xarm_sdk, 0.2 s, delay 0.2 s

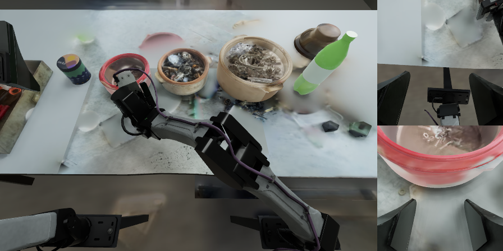R 445 213 21, 85 38 -37, 43 -90 6, 71. L 278 361 305, 47 2 -88, 3 -100 -1, 85. Camera 55 0 564, 45 1 -89, 1 -100 0
right.set_servo_cartesian([444.9, 212.8, 20.5, 170.7, -67.9, 34.2])
right.set_gripper_position(691)
left.set_servo_cartesian([277.5, 361.3, 305.5, -179.6, -28.4, 1.7])
left.set_gripper_position(834)

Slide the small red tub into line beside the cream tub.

right.set_servo_cartesian([472.6, 227.1, 37.2, 173.3, -75.1, 31.6])
right.set_gripper_position(688)
left.set_servo_cartesian([277.2, 361.2, 305.5, -179.6, -28.4, 1.7])
left.set_gripper_position(840)
